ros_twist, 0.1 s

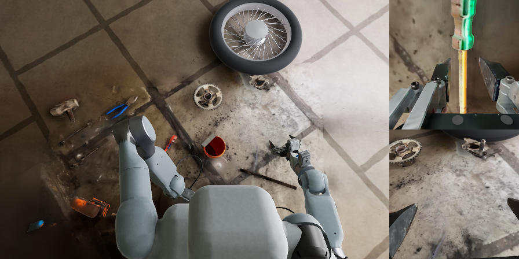R 421 -331 237, 78 22 -59, 27 -96 1, 101. L 182 165 33, 0 1 -100, -90 44 0, 33. Camera 57 59 1498, 31 1 -95, 1 -100 -1

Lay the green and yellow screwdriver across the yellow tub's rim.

right_twist: {linear: {x: 0.000, y: 0.000, z: 0.000}, angular: {x: 0.00, y: 0.00, z: 0.00}}
right_gripper: {position: 0.101}
left_twist: {linear: {x: 0.002, y: 0.001, z: -0.033}, angular: {x: 0.00, y: 0.00, z: 0.00}}
left_gripper: {position: 0.034}
